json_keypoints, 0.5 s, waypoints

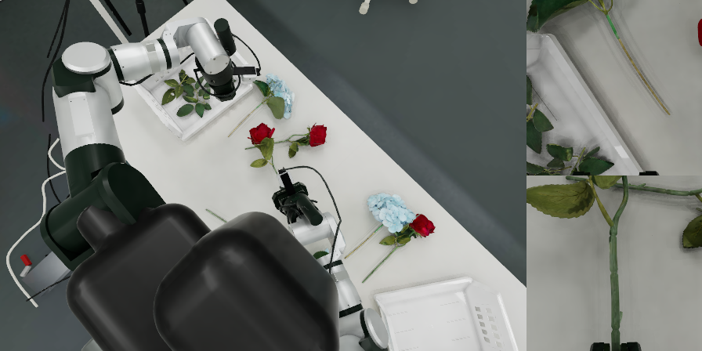R 301 67 76, 21 59 -78, 95 -33 0, 4. L 373 414 196, 8 -6 -99, -56 -83 0, 24. Camera 153 20 1056, 13 13 -98, 72 -69 0
{"right": {"points": [276.1, -3.9, 169.5, 289.6, 70.9, 75.9, 312.3, 63.0, 76.0]}, "left": {"points": [362.6, 420.9, 315.8, 360.3, 395.8, 196.4, 384.9, 432.6, 196.4]}}

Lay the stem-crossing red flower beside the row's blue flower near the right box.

{"right": {"points": [265.0, -72.3, 214.8, 315.6, -15.7, 121.4, 328.7, -30.8, 121.5]}, "left": {"points": [362.6, 421.0, 315.7, 360.3, 396.1, 196.4, 384.7, 432.4, 196.3]}}
